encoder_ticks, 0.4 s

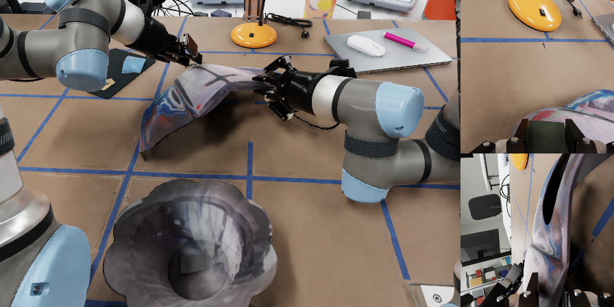R joints 99 -45 134 -245 -57 84, 507 -14 87, 67 66 -34, -33 -15 -93, 22. L joints -83 -117 -125 1 52 11, 605 147 82, 47 -56 -68, -37 -83 43, 38. Camera -68 11 481, 68 5 -73, 6 -100 -1
3172,1531,3572,-745,1404,3003,22,1100,719,630,2060,2635,2168,38

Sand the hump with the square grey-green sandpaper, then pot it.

3171,1532,3574,-742,1404,3002,0,1112,711,646,2024,2617,2174,0
